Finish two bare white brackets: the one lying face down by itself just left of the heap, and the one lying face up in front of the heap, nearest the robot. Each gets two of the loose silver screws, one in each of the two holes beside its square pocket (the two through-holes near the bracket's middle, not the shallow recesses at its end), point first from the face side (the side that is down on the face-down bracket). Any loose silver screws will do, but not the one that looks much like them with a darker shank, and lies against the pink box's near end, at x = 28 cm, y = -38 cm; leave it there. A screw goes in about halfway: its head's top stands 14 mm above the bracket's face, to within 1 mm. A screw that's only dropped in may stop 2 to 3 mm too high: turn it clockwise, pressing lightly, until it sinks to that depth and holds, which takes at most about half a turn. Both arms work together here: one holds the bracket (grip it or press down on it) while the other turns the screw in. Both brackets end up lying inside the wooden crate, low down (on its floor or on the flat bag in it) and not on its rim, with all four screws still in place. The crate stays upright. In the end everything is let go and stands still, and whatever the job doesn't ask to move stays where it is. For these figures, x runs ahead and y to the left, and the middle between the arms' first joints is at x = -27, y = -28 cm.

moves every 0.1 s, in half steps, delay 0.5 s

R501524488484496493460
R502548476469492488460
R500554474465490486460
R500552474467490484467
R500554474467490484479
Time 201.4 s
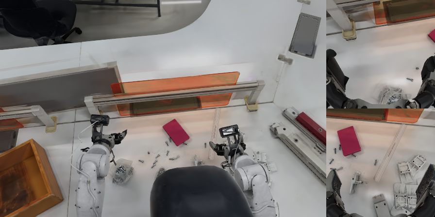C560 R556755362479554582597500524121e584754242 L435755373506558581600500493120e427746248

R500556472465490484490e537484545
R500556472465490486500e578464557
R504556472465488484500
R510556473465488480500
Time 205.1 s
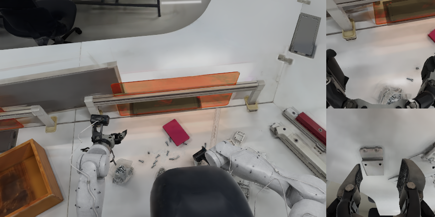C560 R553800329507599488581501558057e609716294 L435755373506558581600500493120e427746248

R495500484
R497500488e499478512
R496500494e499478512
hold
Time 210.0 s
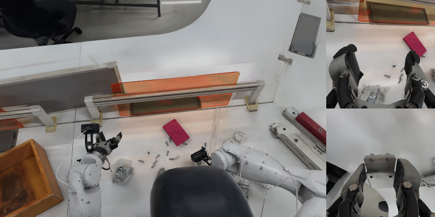C560 R543792324483598487583522552045e616706294 L438754365524549583593464494071e432749239

R449462521498512526490 L503500478502498472500
R447462521498512524490 L499502480502496474500
R447466521499512522490 L499504478502498476500
R438464522498512526490 L501502478502498474500
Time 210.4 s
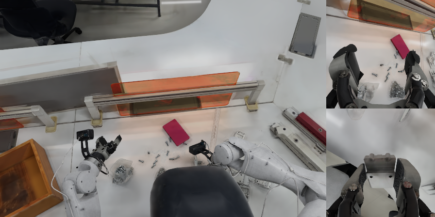C560 R534784327466593487581536546045e617706292 L438753362532542585585447494071e437750234

R440466522498510526490 L501504478502498474500
R440468522498510524490 L503504478502498474500
R436468522496510524490 L501504478502498472500
R436466522496510524490 L501504478502498474500
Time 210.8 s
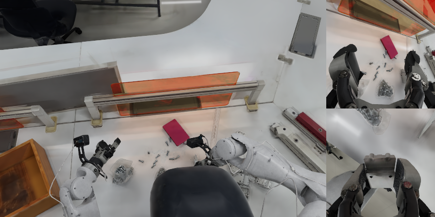C560 R524777331450586490578550539045e617707292 L439753358538534586574433494071e441751231

R436468524498512526490e476532502 L501506478502496474500
R434470524498512526490e472538500 L501504478502498472500
R435472520496510526490 L501504478500498474500
R432472522496510526490 L501504478500498474500
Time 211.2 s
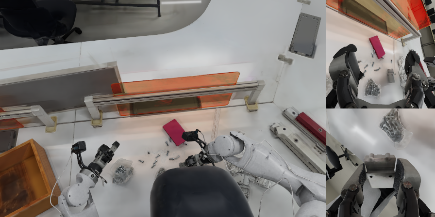C560 R512770335435576494570563532044e614710293 L440752354543524587560420493071e445751227

R432474526496512526490 L503504478502498472500
R434476522496512524490 L501506478502498474500
R434476522498512526490 L501504478502498472500
R432476524498510528490 L502502476502498472500e508496474
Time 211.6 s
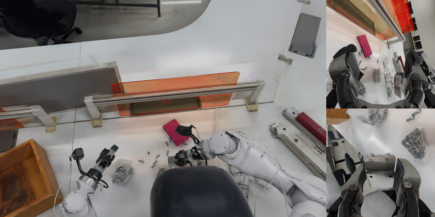C560 R499764340422563498561575526044e609716293 L441751350545514588543410492071e449750224

R439480520496510524490 L503504478502498474500e502496472
R436480522496512526490 L503508486499498486500
R432478524496512528490e444540492 L502506496
R443486520496510524490e448536493
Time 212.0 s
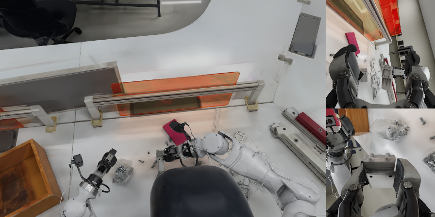C560 R486759345413548505548585521044e603722294 L441751346546503589525404491071e453750222

R442484522496512526490 Le485500491
R436486526496514530490 Le483500491
R449488517496508524490
R457494515497508520490
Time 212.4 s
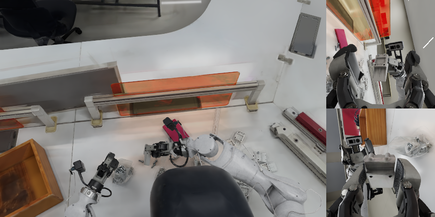C560 R473755350406532511533593517044e594728294 L441751342545496589511401490071e454749218

R461492519497510522490
R459492513497510522490
R469496510497508514490
R475496510497506512490
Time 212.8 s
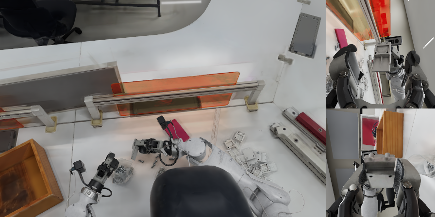C560 R461752354403514518517598513044e583735292 L442751342545496589511401490071e453749217

R479494511499506514490 Le486500493
R481496509497506512490 Le486500493
R484498507497504510490
R485494509499504510490
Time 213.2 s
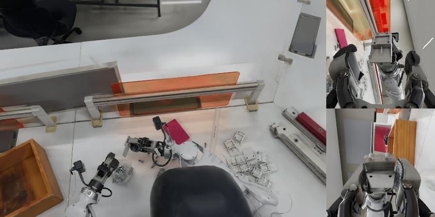C560 R454752357403501524504599511044e575738291 L442751342545496589511401490071e453749217

R485496509499504510490
R486496507499504510490e470506492
R488496505497504508490e476504492
R494494504
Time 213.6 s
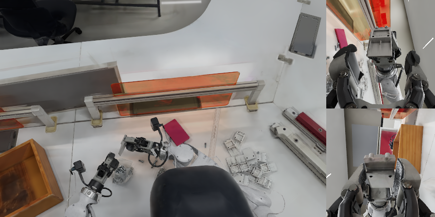C560 R450751358404493528496599510044e569739290 L442751342545496589511401490071e451749216

R498494504
R498494504
R498494502
R498492502
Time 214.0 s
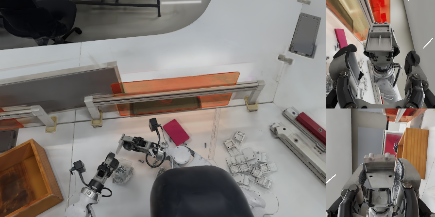C560 R448751359406488531490599510044e565740289 L442751342545496589511401490071e451749216

R498494502
R498496500
hold
hold
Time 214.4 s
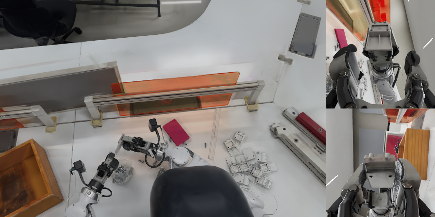C560 R447752360406487531490599509044e564740288 L442751342545496589511401490071e451749216

hold
L507502516
L514502531
L518500535
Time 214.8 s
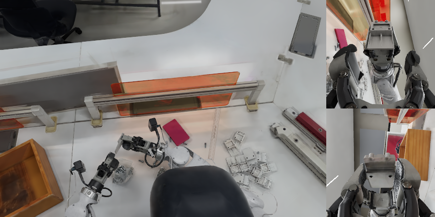C560 R447751360406487531489599509044e563740289 L442751342545496589511401490071e451749217

L516498527
L513498521
L509498519
L507500516
L507500516
L509500517
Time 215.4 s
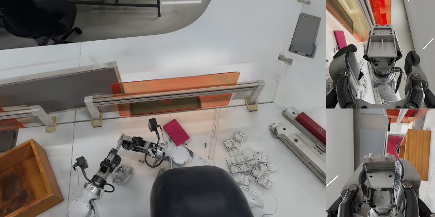C560 R447751360406487531489599509044e563740289 L444752347544496589511401490071e451750220

L509498517500502502500
L505498510e490502505
L502498506500500500460
L500500502500500500460
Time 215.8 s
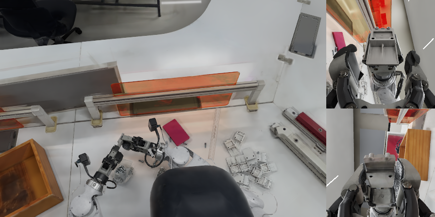C560 R447751360406487531489599509044e563740289 L445752350544496589511401490071e451750222

L502502500500500500460
L502500500500500500460
L502500500500500500460
L502500500500500500460
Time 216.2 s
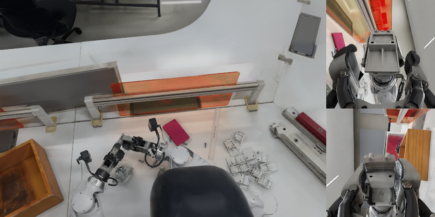C560 R447751360406487531489599509044e563740289 L447751353545497589512401490065e451750224

hold
hold
hold
hold
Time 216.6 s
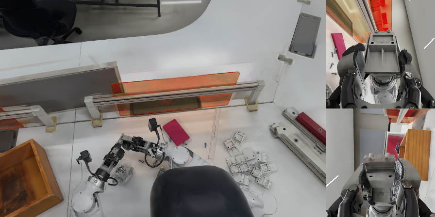C560 R447751360406487531489599509044e563740289 L447751353545497589512401490048e450750224

R500500500500498500522
R500500500500498500522
R500500500500500500519
R502502500500500500505
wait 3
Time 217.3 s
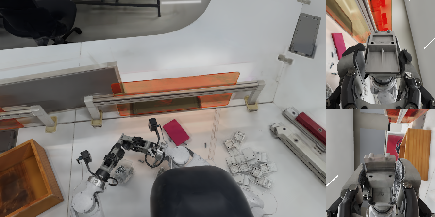C560 R447751360406486531489599509053e563740289 L447752353545497589512401490048e450750224

R529506492
R557508482
R574514479
R572510477
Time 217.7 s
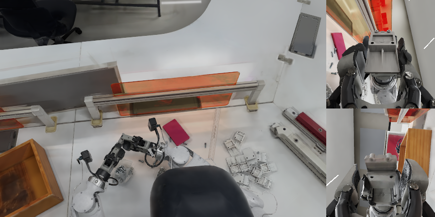C560 R447750360406486531489599510065e564740289 L447751353545497589512401490048e451750224

R541506485545506485460 L498500500519500539490
R514502495590514470460 L498500500541498581490
R498496496605512465463e508494507 L502502500546498593490
R498496498605512465481e506496502 L506502498546498593490
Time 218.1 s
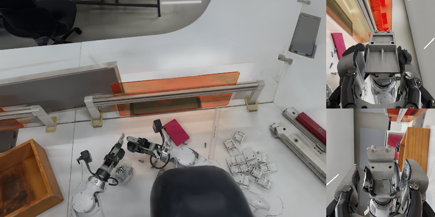C560 R454751357406486531489599510065e570742287 L447751353545497589512401490048e450750224

R502496502604514467492 L504498498548498591490
R500496498606514467500 L504496498548498589490
R514500495568498468500 L502496500546498589490e457496483
R527506490528484470500 L502496500548498595490e425490475
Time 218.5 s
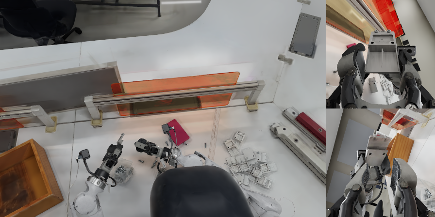C560 R461753355406487531504587550029e579742285 L446752353545497589548416473048e448750223

R542508501518482471500 L508500495550500599490
R546514501518482471500 L512500495550502597490
R552520503518482469500 L512502495546502595490
R554524506518480469500 L508502495546500593490
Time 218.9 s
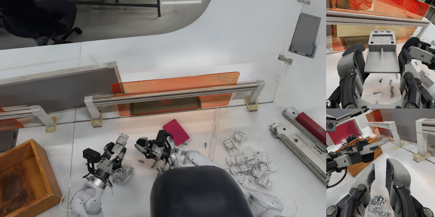C560 R462754355405489530525528592016e581740287 L446752353544498590587477456048e445750222

R558528508518482469500e525472516 L508502495546500593490
R561532514516484469500e523472514 L508502497546500593490
R563534516516484471500 L508502497544500593490
R565538516518482469500 L506504498544498593490e442474504
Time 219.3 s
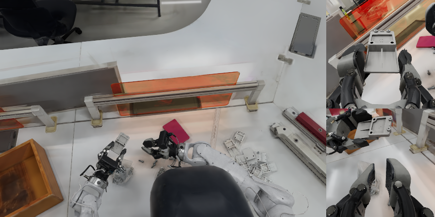C560 R470757354402506516517510598016e589734291 L446752353543497590576554465048e431748218

R539524511509490481500 L504500498527500552490e452478505
R537522512509490483500 L515488487510500501490
R549536509514484477500 L517476481509496479490
R539526515509490483500e509464521 L517484483505498484490
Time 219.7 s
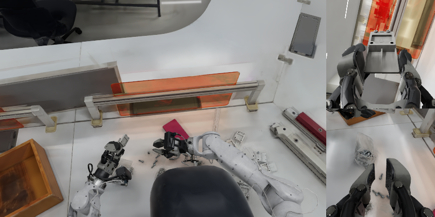C560 R481763354404526504503496600016e594728294 L446752353544497590520598493048e421744217

R537528514509490483500e506460524 L515484483505496482490e503498486
R549540513516484473500 L515474479510494477490e507498482
R539530513511490481500 L517486483505500484490
R533528512509490483500 L517486483505498482490
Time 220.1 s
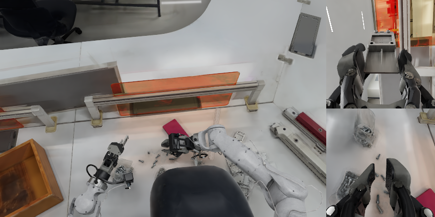C560 R491770356409542497491488599016e596723297 L447750352543493590493599511048e415741216

R543542511514484475500e493466522 L519474479510496477490
R545550513516482469500e486458527 L515484483505498482490
R543550515518482467500 L506496494
R533548512518480469500
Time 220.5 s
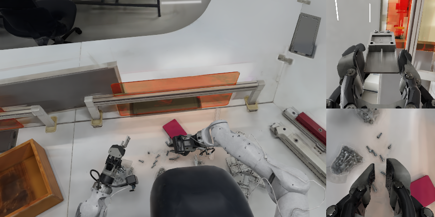C560 R499777358417555493480482596016e596717301 L450745348538483591506598516048e418742213

R527546510516482473500
R514528505509488483500
R508526505507490484500e475474518
R506528504509488483500e471470520
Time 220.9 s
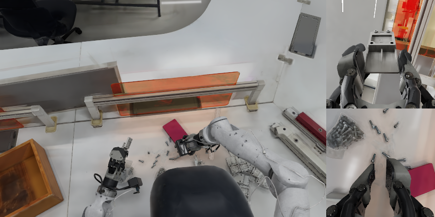C560 R508786360430570491466478591016e594712305 L452742345534475590517596521048e421742210

R510528505511488481500
R506516504507492488500
R500514502505494490500
R498514502507494490500
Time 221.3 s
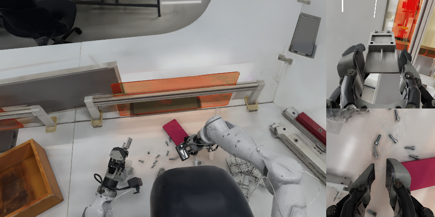C560 R513794362443582491453477585016e590710308 L452742345534475590517596521048e421742210

R496514500507494490500e475480512
R496512500505494490500e473478512
R500512502505492488500
R500512504505492490500
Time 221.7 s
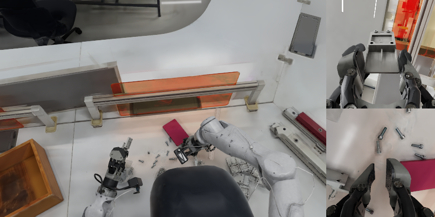C560 R514799362453588492445478580016e586706310 L452742345534475590517596521048e421742210

R498510502505494492500
R498504500
Re494490504
Re496490504
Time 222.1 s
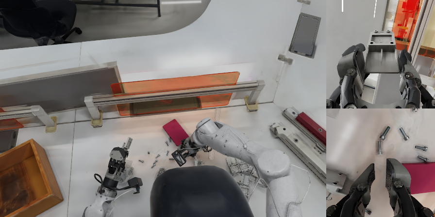C560 R513802362459591493440479577016e582704312 L452742345534475590517596521048e421742210

hold
R496498500
hold
hold
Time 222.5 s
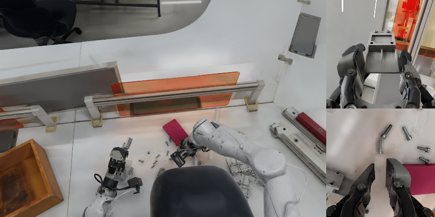C560 R513804362463593494437480575016e579704312 L452742345534475590517596521048e421742210

hold
hold
hold
hold
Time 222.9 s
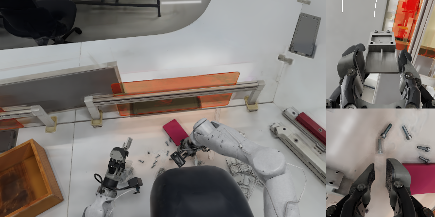C560 R513804363463593494437480575016e579703313 L453742345534475590517596521048e421742210

R494514502
R490524501
R492530497
R498522500
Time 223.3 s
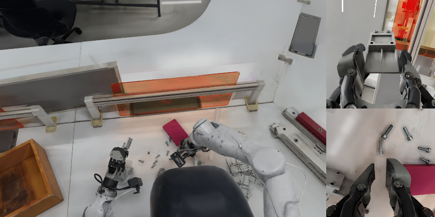C560 R513804362463593494437480575016e578703313 L452742345534475590517596521048e421742210

R498518500
R498516500e480498503
R496516498e478498503
R502514502
R502508504
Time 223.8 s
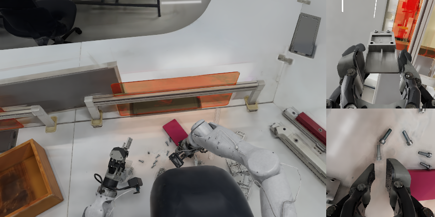C560 R511807362463593494437479575016e575705312 L453742345534475590517596521048e421742210

R502512500
R502514500
R502510500
R504506500
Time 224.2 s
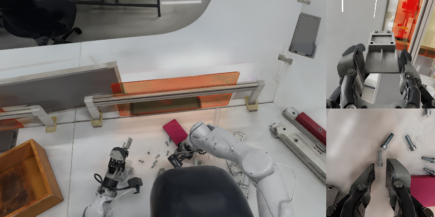C560 R510810362463593494437480575016e572706312 L453742345534475590517596521048e421742210

R504506498500498500483
R504506498500498500483
R504504500500500498493
R504504500500500498493
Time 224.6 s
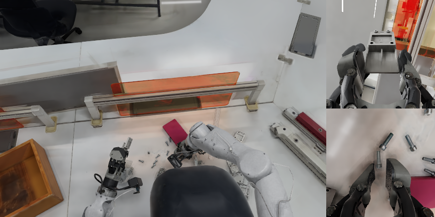C560 R510812362462592494437479575016e571707312 L453742345534475590517596521048e421742210

R504504498500500498493
R504504498
R504504498
R504504498
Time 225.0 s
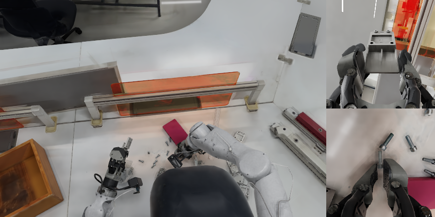C560 R510812362462592494437479574008e570707312 L453742345534475590517596521048e421742210

R504504498
R504504498
R502504498
R502504498
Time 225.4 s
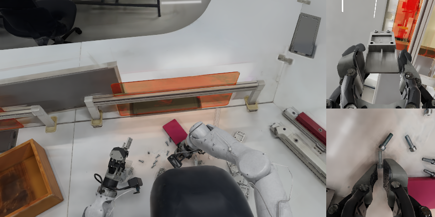C560 R510812362462592494437479574008e571707312 L453742345534475590517596521048e421742210

R504504498
R504504498
R504502498
R502502498
R504504498
R504504498
R496458494500510506493
R491414489499518512493
R473380486499526520493
R461376481499530522493
R454380471499528522493
R450384471501528520493
R444388468501528520493
R440390464501528520493
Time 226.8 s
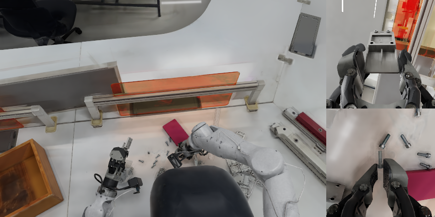C560 R509803360459591497445477580008e580702312 L453742345534475590517596521048e421742210

R436394464499528522493
R432396463499528522493e516502493
R430402467501528520493e502510498
R424408463499530522493
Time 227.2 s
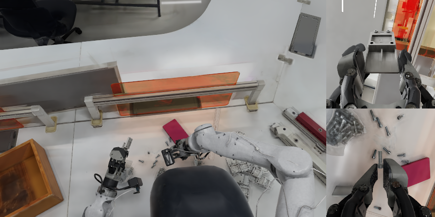C560 R501781355447585507468473591008e594695310 L453742345534475590517596521048e421742210

R424424469498530524493
R425436475500530524493
R445462484499522516493
R463480490499510510493
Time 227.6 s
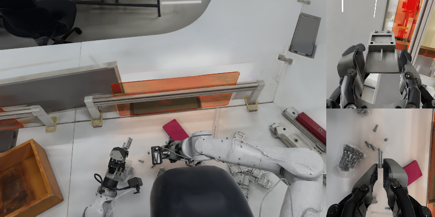C560 R489762348440577520493470595008e598693309 L453742345534475590517596521048e421742210

R478488501499508508493
R482490505499508508493
R482490505500508506493
R482490503502508506493
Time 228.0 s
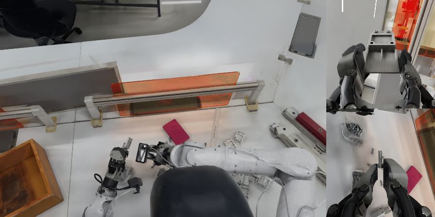C560 R476749344435568534519472594008e594696310 L453742345534475590517596521048e421742210

R482488503502508506493e486516501
R486490503500506506493
R490492501
R496492504
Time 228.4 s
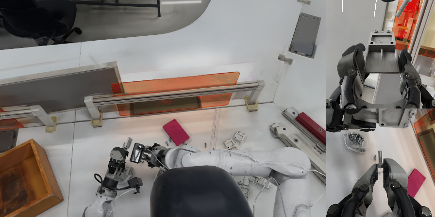C560 R471747343434565538527474593008e590698311 L453742345534475590517596521048e421742210

R496492502
R496492502
R498494502
R498496502
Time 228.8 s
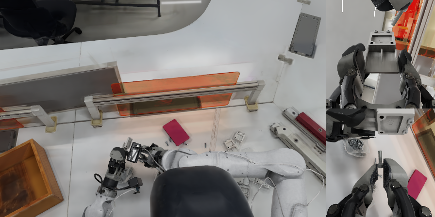C560 R469747343434564541532474591008e588700311 L453742345534475590517596521048e421742210

hold
hold
hold
R489502507
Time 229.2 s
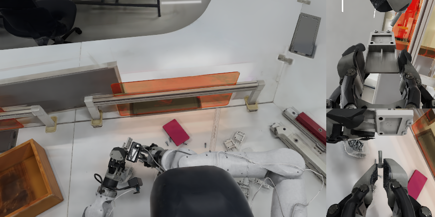C560 R469746343434563541532475591008e588700311 L453742345534475590517596521048e421742210

R479504511502500502493
R484504507
R486508503
R486508505
R486508505500498502493
R488508505
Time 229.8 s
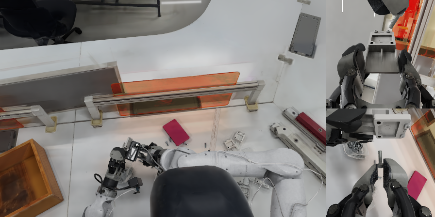C560 R467746345434562541533474591008e587700312 L453742345534475590517596521048e421742210

R492508503
R492504499
R494504500
R496504498
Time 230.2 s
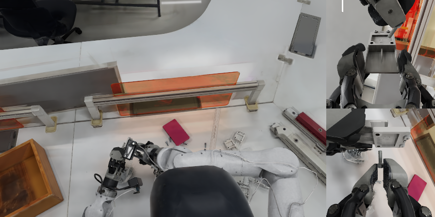C560 R464746346433561542533474591008e584701312 L453742345534475590517596521048e421742210

R496504496
R496504496
R496504496
R496504494
